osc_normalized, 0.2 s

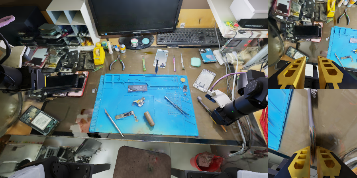R 235 -323 17, 1 9 -100, 49 -87 -7, 10. L 264 340 214, 41 7 -91, 17 -99 0, 25. Camera 61 -6 552, 49 6 -87, 6 -100 -4

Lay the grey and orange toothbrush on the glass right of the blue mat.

[0.045, -0.024, -0.002, -0.059, 0.017, -0.022, 1.00, 0.000, 0.000, 0.000, 0.000, 0.000, 0.000, 0.45]
